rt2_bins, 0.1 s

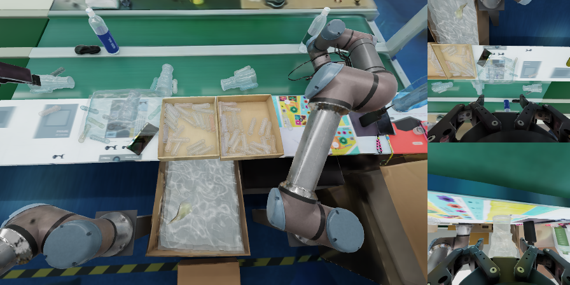R 543 -619 70, -94 -23 -25, 24 -97 0, 87. L 374 442 423, 48 0 -88, 0 100 0, 88. Camera 77 0 755, 36 -3 -93, -4 -100 2

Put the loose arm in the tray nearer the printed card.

0 130 129 129 129 123 128 0 128 128 128 128 128 128 0
